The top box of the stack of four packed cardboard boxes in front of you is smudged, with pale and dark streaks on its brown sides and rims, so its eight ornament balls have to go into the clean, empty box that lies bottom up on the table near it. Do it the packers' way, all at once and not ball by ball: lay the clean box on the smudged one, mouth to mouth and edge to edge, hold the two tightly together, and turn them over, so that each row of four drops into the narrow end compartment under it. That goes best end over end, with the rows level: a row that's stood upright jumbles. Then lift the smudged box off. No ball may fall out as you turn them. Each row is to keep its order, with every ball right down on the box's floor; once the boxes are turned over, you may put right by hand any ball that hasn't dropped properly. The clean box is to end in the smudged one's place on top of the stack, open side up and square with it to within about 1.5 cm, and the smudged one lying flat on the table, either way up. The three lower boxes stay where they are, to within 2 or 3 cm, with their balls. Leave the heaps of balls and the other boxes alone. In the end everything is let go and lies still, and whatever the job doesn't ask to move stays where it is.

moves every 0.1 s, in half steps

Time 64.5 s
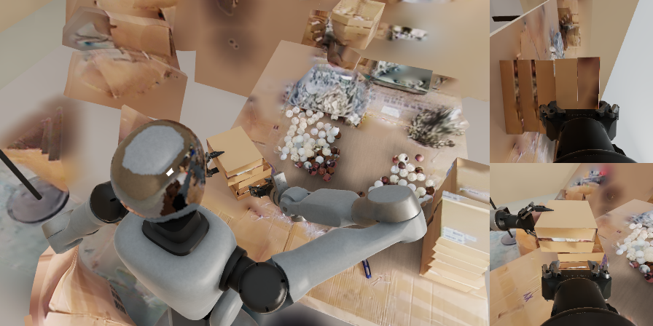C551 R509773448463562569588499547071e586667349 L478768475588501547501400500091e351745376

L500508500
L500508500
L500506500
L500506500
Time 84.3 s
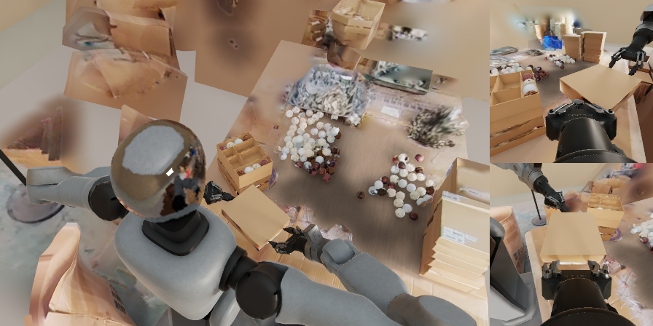C551 R524775391449566555574500568071e588669284 L491774428589545503504497400000e338716403

R494522500 L506522480e504524485
R494522503 L504522485
R494522503 L504522485
R494522503 L504524485
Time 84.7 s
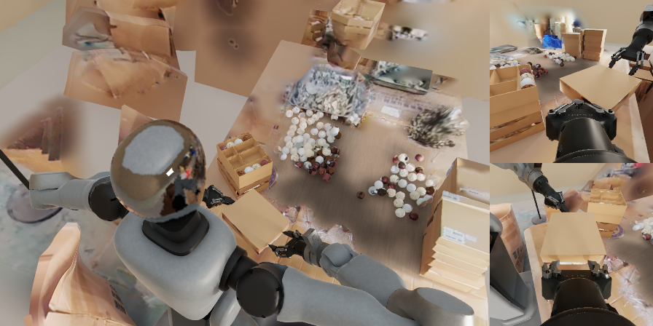C551 R525781391449566555574500568071e589670289 L491780427589545503504497400000e339720401

R493522504 L504524485
R493522504 L503524486497504497500
R493522504 L504524485497506497500
R493522504 L506524486497504497500
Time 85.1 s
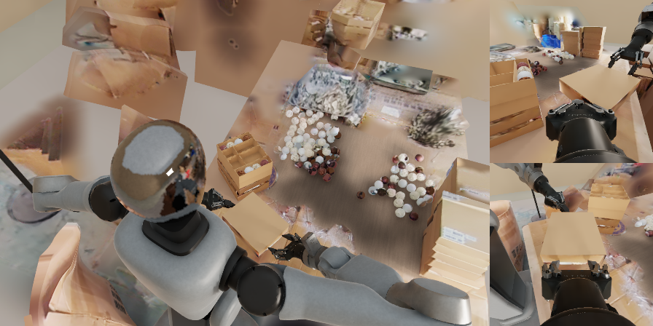C551 R525787391449566555574500568071e591671294 L491785427589545501503497400000e340723401

R493522504 L504524487
R493522504 L504524485
R493522504 L504524485
R491522506 L504524485497504497500
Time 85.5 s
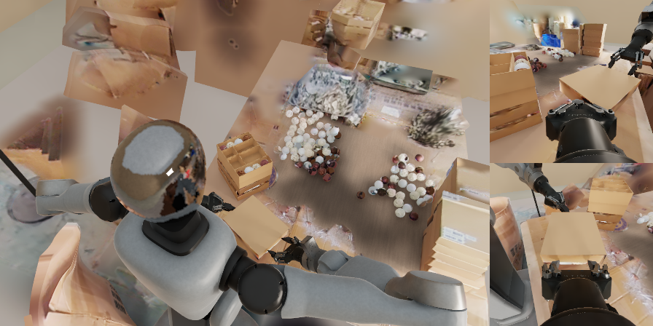C551 R525793391449566555574500568071e593673301 L491792427590545501503497400000e342727399

R491520506 L504522487497504497500
R491520506 L504524487496504499500
R493520507 L504524485496504499500
R493514507 L504518485e507520485
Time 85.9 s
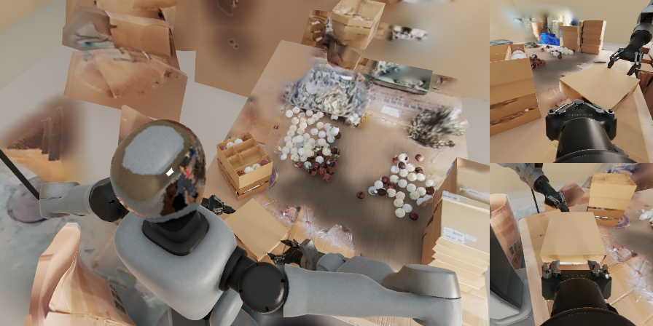C551 R525798391449566555574500568071e594676305 L491797427590545500502496400000e344730399

R491512506501498501500 L504516485e507520485
R493512507 L504516487
R493512507 L504516487
R491512506 L506514486497504497500
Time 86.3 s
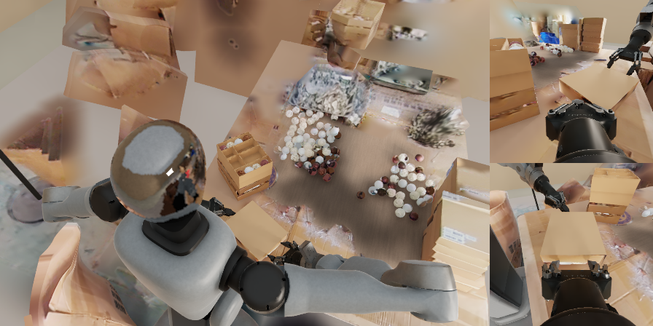C551 R525803391449567554573500568071e594678310 L491802427590544500502496400000e345733396

R491510506 L506512486
R491508506 L506510486
R490506507 L506508486
R490504507 L506508486
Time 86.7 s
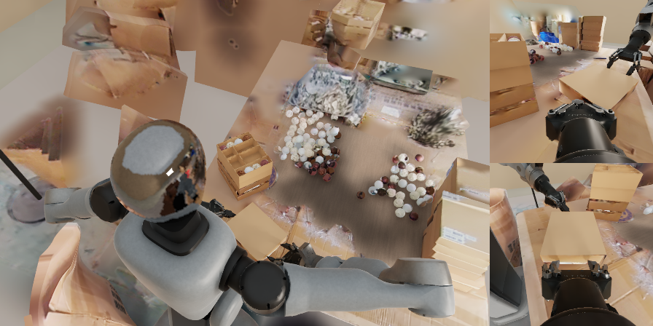C551 R525807391449567554573500568071e595680312 L491805427590544499501495400000e346735396

R491502508 L506506486
R493500507 L506504486
R490500507 L506502486
R490500507 L504504485
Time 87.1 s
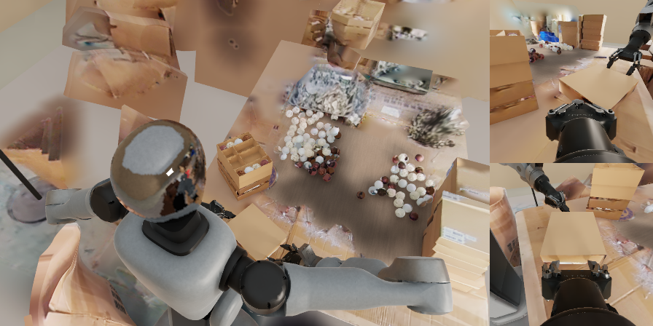C551 R525809391449567554573500568071e595682314 L491807427590544499501495400000e347736396

R491500506 L504504485
R493500507 L506502486
R491500508 L506502486
R491500508e500500520 L506502486499504496500
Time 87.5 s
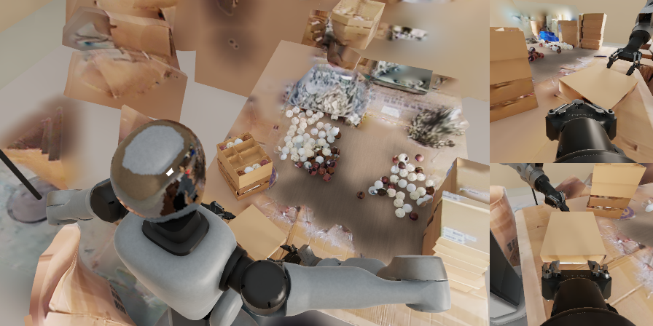C551 R525810391449567554573500568071e595683315 L491809427590544499501495400000e347737395

R491498506e500498523 L506502486497504497500
R491498506 L507504485
R491498506 L507502485
R491500506 L504504485
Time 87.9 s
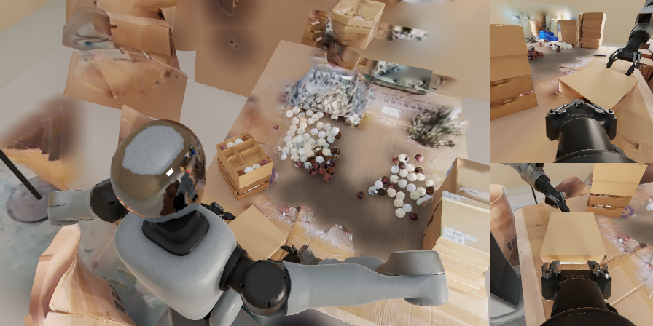C551 R525812391449567554573500568071e595683318 L491810427590544498501495400000e348737395

R490496507 L506500486
R490494507 L506496486
R491494506e500496511 L507494485
R491494506e500496511 L507494485
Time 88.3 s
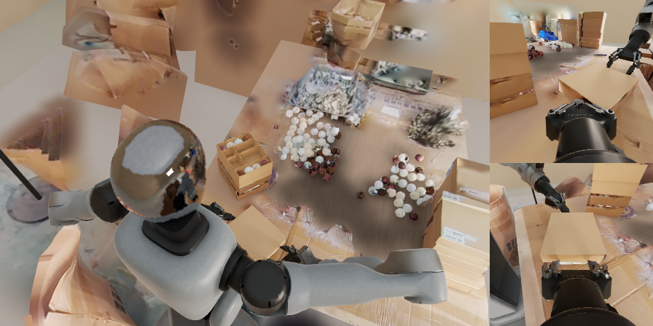C551 R525812391449567555573500568071e595683319 L491811427590544498501495400000e348738395

R491494506 L507492485
R491492506 L507492485
R493492504 L507492485
R493492504 L507492485
R491492506 L507492485
R501498499 L502494493
R509502492 L496496504
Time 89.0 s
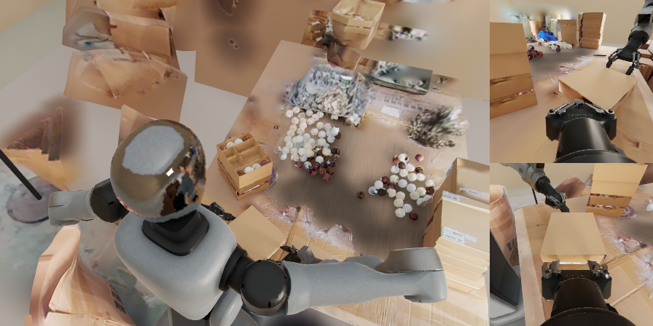C551 R525812391449566555573500568071e595682319 L491811427590544497500494400000e348737396

R511506489 L493496513
R511482486 L487472518501496499500
R510458485 L484448515501492499500
R513426487e494440439 L477412508501482499540
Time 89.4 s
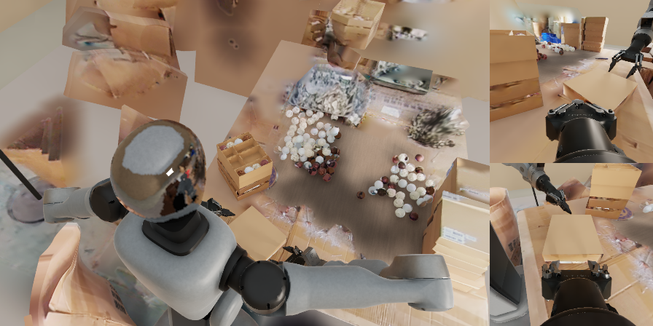C551 R528807388448566555573500568071e594678312 L487804431590543502505494400003e344732395

R514412483e487432421 L470390510501472499540
R516404485 L472376502500472497540e448422455
R514402486 L473376501500472497540e457432444
R513414490 L477390503500476497531
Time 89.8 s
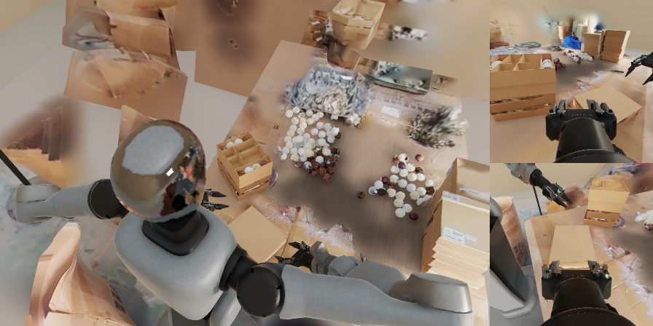C551 R531789385448566554573501569071e590666296 L480782434587543522527494404056e335718387

R511428492 L483406500501480499519
R506460494 L492446500501488499507
R501488499 L502476493
hold
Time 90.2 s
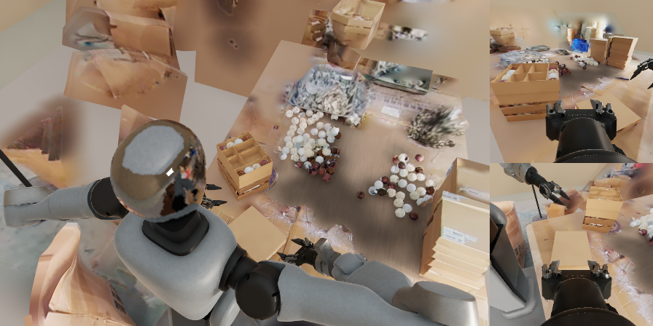C551 R532782384449566555573500568071e587661290 L478773434586543528534494406069e332713382

hold
hold
hold
hold
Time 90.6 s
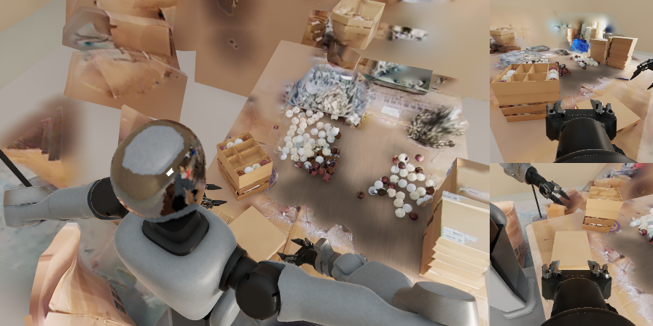C551 R532782384449566555573500568071e587661290 L478773434586543528534494406069e332713382

hold
hold
hold
hold
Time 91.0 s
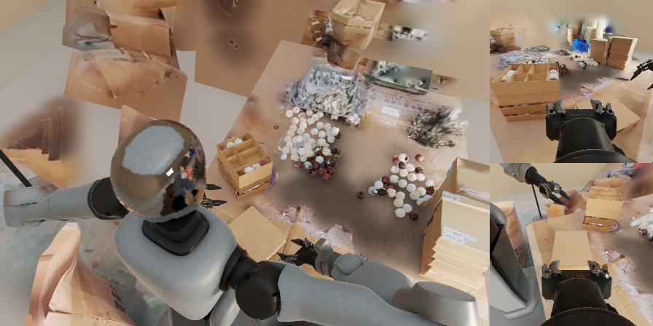C551 R532782384448566555573500568071e587661290 L478773434586543528534494406069e332713382

hold
hold
hold
hold
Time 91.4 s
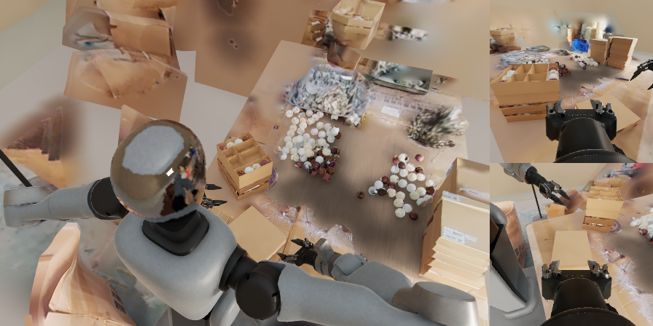C551 R532782384448566555573500568071e587661290 L478773434586543528534494406069e332713382

done
